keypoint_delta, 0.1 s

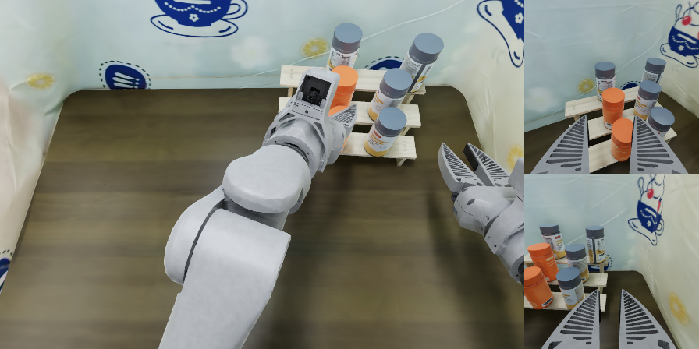R 327 504 285, 4 45 89, 100 0 -4, 34. L 106 469 365, 35 54 77, 91 -1 -41, 75. Camera 663, -2 90 44, 100 2 0

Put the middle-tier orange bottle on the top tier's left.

R500501500495500500504500500 L506496506502502498494501502
